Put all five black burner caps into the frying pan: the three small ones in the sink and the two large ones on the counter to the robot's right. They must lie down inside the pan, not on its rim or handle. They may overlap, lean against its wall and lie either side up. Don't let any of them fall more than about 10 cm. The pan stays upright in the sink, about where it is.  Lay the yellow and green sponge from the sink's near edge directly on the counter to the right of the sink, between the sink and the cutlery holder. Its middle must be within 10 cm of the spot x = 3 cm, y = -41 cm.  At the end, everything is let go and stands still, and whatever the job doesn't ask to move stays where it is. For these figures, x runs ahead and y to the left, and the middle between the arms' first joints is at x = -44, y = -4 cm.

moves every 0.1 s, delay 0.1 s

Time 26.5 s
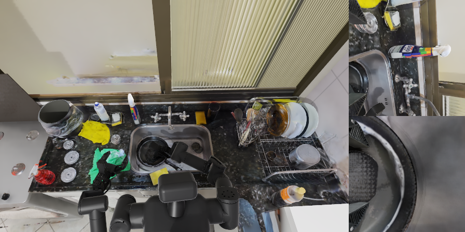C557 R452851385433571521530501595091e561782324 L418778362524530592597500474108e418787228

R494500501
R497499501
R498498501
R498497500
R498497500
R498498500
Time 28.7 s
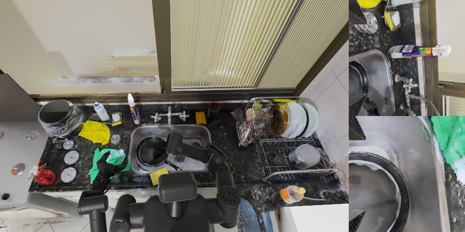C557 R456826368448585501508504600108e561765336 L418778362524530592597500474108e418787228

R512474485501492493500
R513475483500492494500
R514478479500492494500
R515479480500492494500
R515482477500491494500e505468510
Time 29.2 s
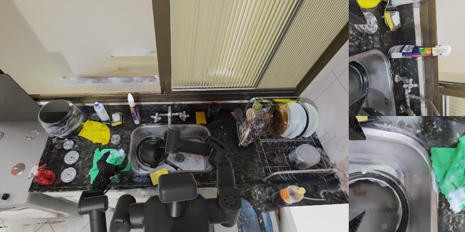C557 R462814357458590492494506600108e561752342 L418778362524530592597500474108e418787228

R516485477501491494500e505465509
R518488479502491493500
R518490476502491494500
R518495473502491494500
R518498472502491494500e501480503
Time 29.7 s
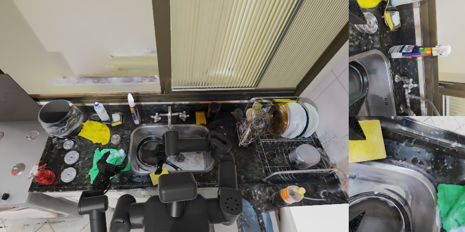C557 R470808344469594487478506597108e562741345 L418778362524530592597500474108e418787228

R511500484501494496500e501479503
R510502491503495496500
R512506487503495495500
R511507482503495496500
R506504489502497498500e498485501
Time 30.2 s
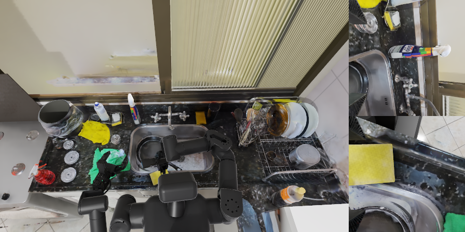C557 R475809335477597489468504595108e562735345 L418778362524530592597500474108e418787228

R504506492501498498500e497481502
R505508501504498497500
R505509497503498497500
R503507495503498498500
R503507495502498498500e494484500
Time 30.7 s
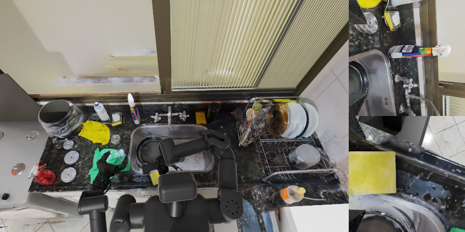C557 R477812332481598492465501594108e560731346 L418778362524530592597500474108e418787228

R503507494501498498500e494478500
R505506502503499497500
R504505500503499498500
R502503499
R502502499e498491500
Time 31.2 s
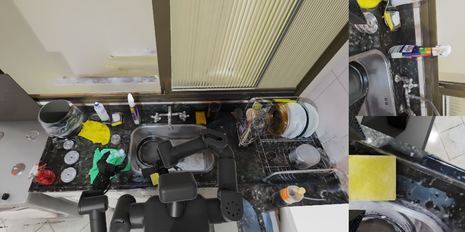C557 R477814330483598494463500593108e558727346 L418778362524530592597500474108e418787228

R502502499e498490500
R502501502
hold
hold
hold
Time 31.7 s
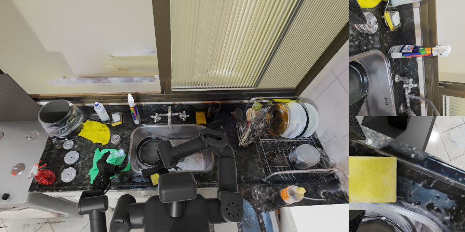C557 R478815330484598494463500593108e557725346 L418778362524530592597500474108e418787228

R499500501500500499460
R497501501500501499460
R498501502500501500460
R500500500500500500460
R500500500500500500473
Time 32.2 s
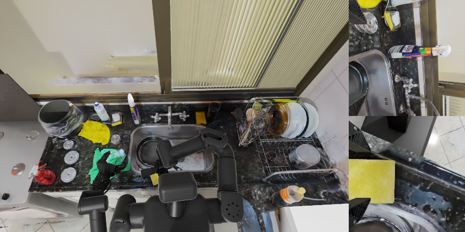C557 R477812329484598493462501593067e557723346 L418778362524530592597500474108e418787228

R502493497499500500485
R501493499500500500494
R501496501
hold
hold
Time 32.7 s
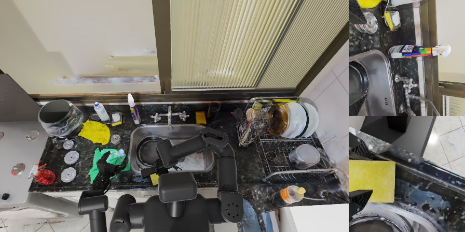C557 R477811328484598492462501592053e557722345 L418778362524530592597500474108e418787228

hold
R502493504500500500535
R503487508500500500535
R509490512501502500528e511479497
R515495511502502500511e515480497
R514499510
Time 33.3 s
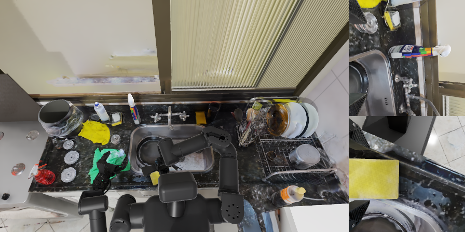C557 R481807331484598493463501593088e560718345 L418778362524530592597500474108e418787228

R509504506
R508507504500501500500
R507507502e504495499
R502507501e500495499
R502507502
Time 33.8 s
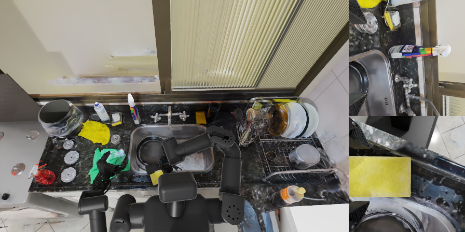C557 R484810333484598493464500593088e564716345 L418778362524530592597500474108e418787228

R500508500
R500508499
R499508499
R499508499
R499505499
